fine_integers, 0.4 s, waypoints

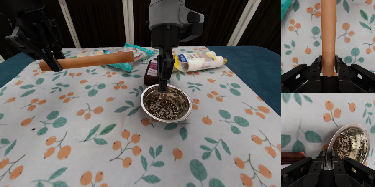R 457 -78 46, -47 0 -88, -88 -2 47, 9. L 459 202 126, 1 -10 -99, -100 -3 0, 25. Camera 185 -15 270, 73 1 -68, 1 -100 -1
45696,-7799,4608,19659,-19311,-4947,915,45853,20219,12621,22022,-21402,1141,2487

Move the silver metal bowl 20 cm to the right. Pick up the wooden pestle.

45475,-8269,4652,19789,-19330,-4692,4899,46156,20254,12422,22007,-21388,1075,0
